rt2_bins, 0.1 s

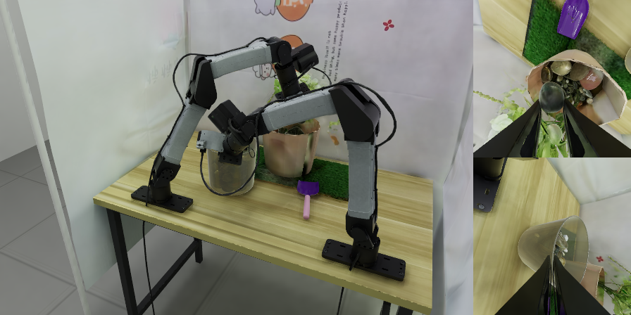R 105 136 154, 53 55 -65, 68 18 71, 7. L 337 -20 227, 34 -22 -91, -50 79 -37, 34. Camera -784 -325 676, 80 38 -47, 43 -90 0

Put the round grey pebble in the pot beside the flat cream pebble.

0 128 128 128 128 128 128 252 128 128 128 128 128 128 182
